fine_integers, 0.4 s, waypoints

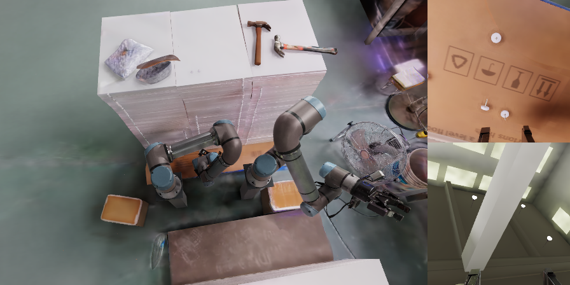R -333 -644 1205, -72 -50 47, 35 -86 -38, 62. L 309 12 215, 36 13 -92, -34 94 0, 33. Camera -340 44 2097, 38 -5 -92, -12 -99 0
-33253,-64414,120527,13387,7810,-25746,6243,30863,1169,21506,-4667,27107,995,3279

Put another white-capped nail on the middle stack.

-33248,-64408,120525,13420,7829,-25737,6219,31108,1294,20938,-4661,27089,1001,3215
